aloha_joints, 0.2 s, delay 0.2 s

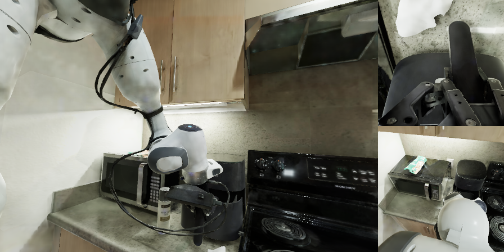R joints -2 8 -8 -143 51 173 -57, 533 -140 113, 42 0 -91, 1 100 1, 35. Camera -25 -306 391, 92 38 8, 37 -93 4
[-0.027, 0.134, -0.146, -2.494, 0.888, 3.017, -0.999, 0.39]

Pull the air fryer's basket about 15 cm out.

[-0.030, 0.118, -0.135, -2.514, 0.902, 3.050, -0.988, 0.00]
